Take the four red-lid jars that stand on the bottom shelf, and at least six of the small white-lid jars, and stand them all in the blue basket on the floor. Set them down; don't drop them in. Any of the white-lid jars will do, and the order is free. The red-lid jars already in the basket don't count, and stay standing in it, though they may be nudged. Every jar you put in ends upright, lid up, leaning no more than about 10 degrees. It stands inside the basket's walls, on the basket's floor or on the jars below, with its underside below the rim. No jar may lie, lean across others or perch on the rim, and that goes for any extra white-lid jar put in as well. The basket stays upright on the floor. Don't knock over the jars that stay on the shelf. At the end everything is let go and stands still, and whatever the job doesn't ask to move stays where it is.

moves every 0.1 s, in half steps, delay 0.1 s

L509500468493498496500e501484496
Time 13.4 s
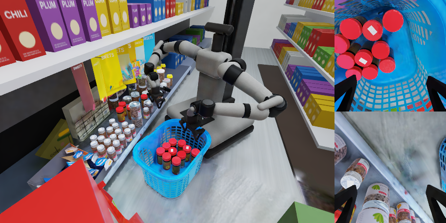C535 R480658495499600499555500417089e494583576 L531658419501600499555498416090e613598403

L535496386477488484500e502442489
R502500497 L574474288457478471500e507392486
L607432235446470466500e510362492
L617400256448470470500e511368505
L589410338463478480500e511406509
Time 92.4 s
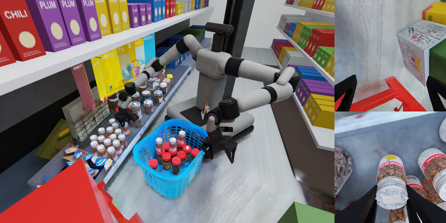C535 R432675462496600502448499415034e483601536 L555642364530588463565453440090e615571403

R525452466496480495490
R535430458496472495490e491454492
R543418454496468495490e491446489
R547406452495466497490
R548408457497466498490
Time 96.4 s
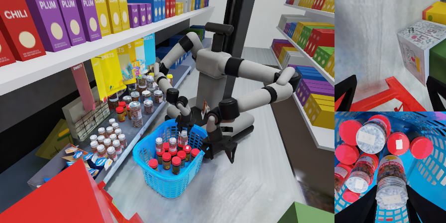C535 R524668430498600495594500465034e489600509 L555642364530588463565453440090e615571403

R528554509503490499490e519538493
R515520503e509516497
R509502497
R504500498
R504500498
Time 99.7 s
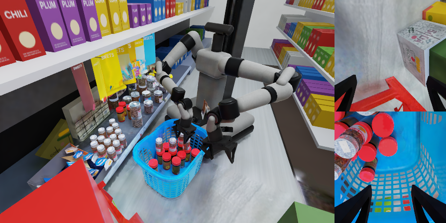C535 R516656408484598490564503423050e493593498 L555642364530588463565453440090e615571403

R483446465494536506500
R482444469492538504500e513452477
R478440468491540506500e513438477
R480438472490538508500
R488446478492536504500
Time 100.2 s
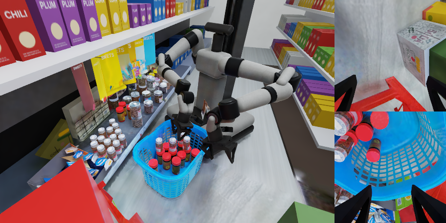C535 R510642399474596489535499406050e496582493 L555642364530588463565453440090e615571403

R495468489497522501500e512468486
R500484493500506500500e508474491
R499494497
hold
R503504502
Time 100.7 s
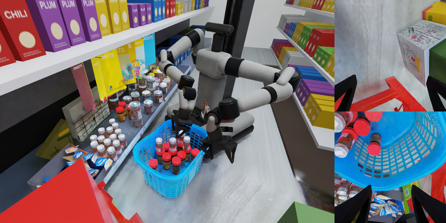C535 R509636397471595490523497403050e498577490 L555642364530588463565453440090e615571403

R503502502
hold
R503504502
R503504502
R503502502
R503502502
R503502502
R503502502
R486512507501508498500e498502503
R437540526506526499500e493504510
R371572556512550503500e487506520
R304598600517574507500e479508532
R263606647518592512500e473512540
R246598694520600521500e472512546
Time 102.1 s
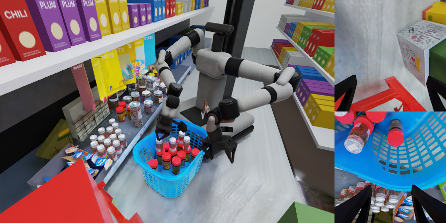C535 R482650411468594510486506401050e496578493 L555642364530588463565453440090e615571403

R345556632513562513500e483508529
R354538650511562519500e484506531
R339528691512576529500e486506532
R312518754518590538500e481508543
R379506679512556522500e484506535
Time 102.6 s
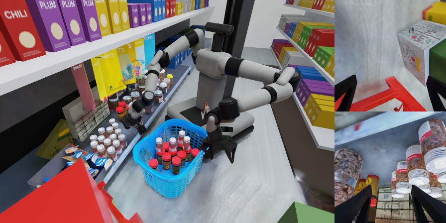C535 R436663455468584543426506434050e491580501 L555642364530588463565453440090e615571403

R423494641508542520500e491502525
R443488614507538522500e496504514
R444482609508534520500e496504514
R470490564505518511500e494502513
R494500516
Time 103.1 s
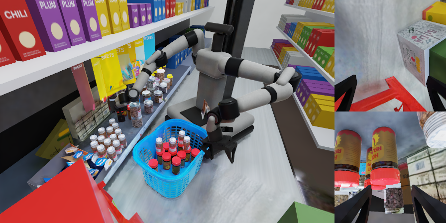C535 R417661490474575561406495465050e489581507 L555642364530588463565453440090e615571403

R504502493
R503502495
R501500496
hold
hold
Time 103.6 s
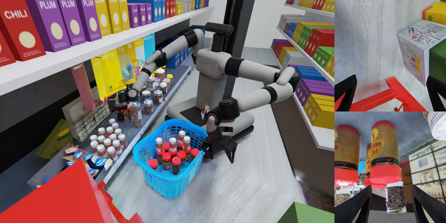C535 R416661491474575561406495466050e488581508 L555642364530588463565453440090e615571403

R501500498500500500516
R501500498500500500516
R498500499500500500509
hold
hold
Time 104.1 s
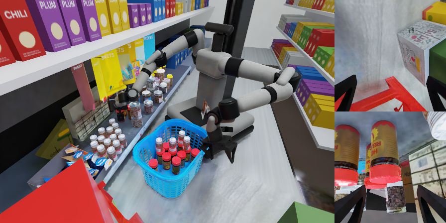C535 R416661491474575561406495466065e488581508 L555642364530588463565453440090e615571403

hold
R499504504
R499510509
R498520521502498497500
R496524524
R494516523
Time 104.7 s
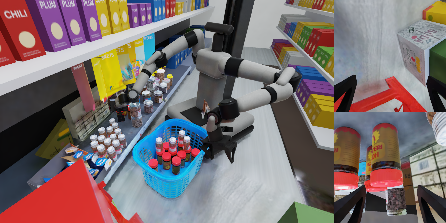C535 R417664492474575561406496465065e488582508 L555642364530588463565453440090e615571403

R497514519502500497500
R497514515
R499514516
R497510515501498498500
R496508517e501500498
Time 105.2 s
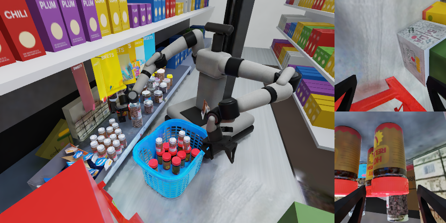C535 R416667496475574562406498465065e488584510 L555642364530588463565453440090e615571403

R498508511e503500495
R498506511
R498506503501498498500
R501508506
R501506506
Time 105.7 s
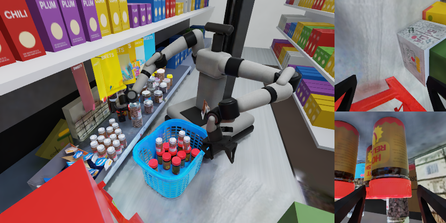C535 R415668498476574563406499465065e488584510 L555642364530588463565453440090e615571403

R501504503
hold
hold
hold
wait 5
R502500501500500500460
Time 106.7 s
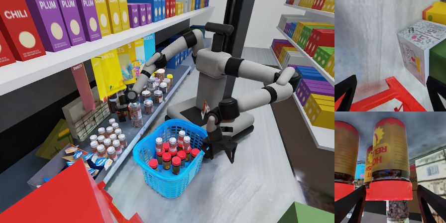C535 R415669499476574563406499465065e488584510 L555642364530588463565453440090e615571403

R502500501500500500460
R501500498500500500460
R501500496500500500460
R502500497500500500460
R500500500500500500460
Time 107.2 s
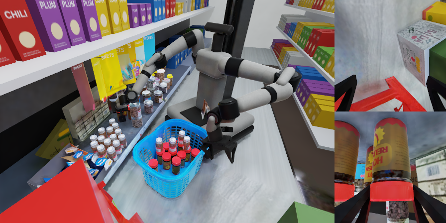C535 R415669499476574563406499465050e488584510 L555642364530588463565453440090e615571403

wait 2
R501498496
R500496493500498500490
R502492487500494500490
R502488479500492500490
R501482469498490499490
R499476466498488499490
R501470460500486500490
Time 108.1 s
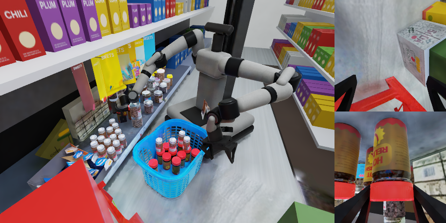C535 R416668496473574562408501460050e488583510 L555642364530588463565453440090e615571403

R503468456500484500490
R507462450501484498490
R512456446501482498490
R518442447504484498490
R524436449507486497490
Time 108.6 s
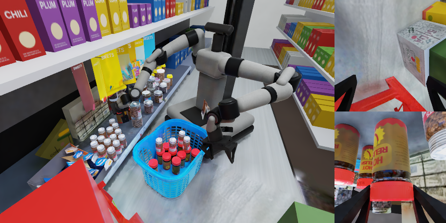C535 R418661485467574559415503448050e489577509 L555642364530588463565453440090e615571403

R529428452508488498490
R536424449509486497490
R525448466506492499490e519458482
R506474484e512478486
R496490495
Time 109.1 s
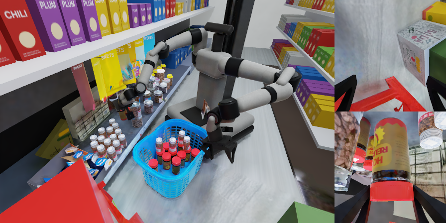C535 R426649476464572560420510440050e492568506 L555642364530588463565453440090e615571403

R495492497
R494490498
R494490498
R494490498
R495490497
R494490498
R494490498
R494490498
R494490498
R494490498
R503490478499492502490e502496497
R528486422497474501490e505494489
R568476348492450497490e510490478
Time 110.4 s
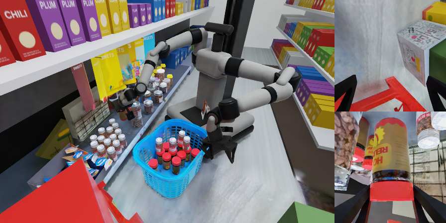C535 R426648474461571559422509438050e492567505 L555642364530588463565453440090e615571403

R614460282487428498490e517488468
R651438252484416502490e522486459
R669416264481418507490e524486461
R668404302479428510490e522486467
R645410351482442509490e517488475
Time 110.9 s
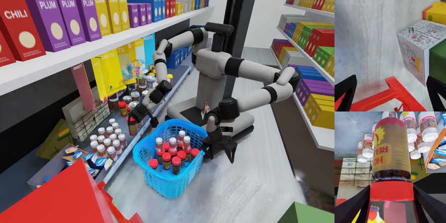C535 R456634422434574515474496404050e496565499 L555642364530588463565453440090e615571403

R598438411488464507490e511492483
R541474467496486502490e504496493
R506496499
hold
hold
